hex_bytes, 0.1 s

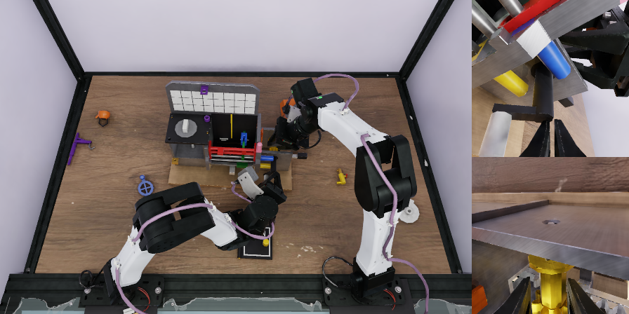R 120 883 570, -46 88 10, 88 47 -7, 25. L 117 890 469, 39 17 91, 49 -87 -5, 3. Camera 979, 1 86 51, 100 -1 0

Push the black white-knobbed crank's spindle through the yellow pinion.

800800800800800800C0E800800800800800800FB3
